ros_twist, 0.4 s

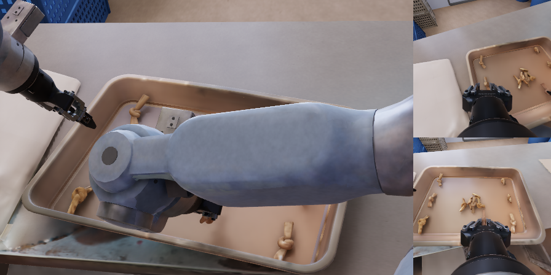R 515 -76 51, 49 -12 -86, -24 -97 0, 16. L 669 158 100, 39 -22 -90, -48 -88 0, 34. Camera 0 -198 705, 71 15 -69, 11 -99 -11

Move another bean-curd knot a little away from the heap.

right_twist: {linear: {x: -0.002, y: -0.004, z: -0.050}, angular: {x: 0.01, y: 0.01, z: -0.07}}
right_gripper: {position: 0.035}
left_twist: {linear: {x: 0.000, y: 0.000, z: 0.000}, angular: {x: 0.00, y: 0.00, z: 0.00}}
left_gripper: {position: 0.035}
